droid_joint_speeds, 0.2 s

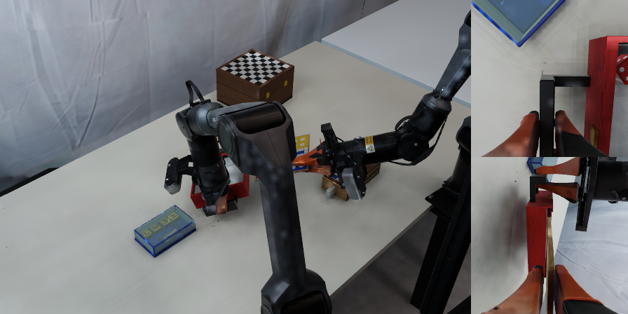R joints 66 95 -23 35 -48 -104, 236 1 133, 73 58 -36, 26 25 93, 4. L joints -10 117 -76 -12 62 -56, 325 156 57, -14 -12 -98, 70 -72 -1, 10. Camera -301 715 870, 56 -54 -63, -70 -72 0

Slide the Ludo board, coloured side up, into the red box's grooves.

[-0.03, 0.14, -0.02, -0.09, -0.09, 0.10, 1.00, 0.00, 0.00, 0.00, 0.00, 0.00, 0.00, 1.00]
